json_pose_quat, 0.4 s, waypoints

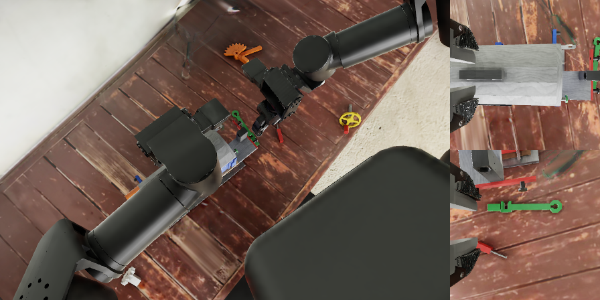R 287 -275 102, 0 1 -100, -26 -97 0, 37. L 365 -6 231, 1 1 -100, -99 16 0, 31. Camera 180 48 953, 18 -20 -96, -75 -66 0
{"right": {"position": [0.287, -0.275, 0.102], "rotation": [0.003, -0.991, 0.132, 0.001], "gripper": 0.037}, "left": {"position": [0.365, -0.006, 0.231], "rotation": [0.004, -0.647, 0.763, 0.000], "gripper": 0.031}}

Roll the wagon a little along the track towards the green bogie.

{"right": {"position": [0.285, -0.275, 0.101], "rotation": [0.002, -0.991, 0.131, 0.003], "gripper": 0.038}, "left": {"position": [0.364, -0.006, 0.199], "gripper": 0.032}}
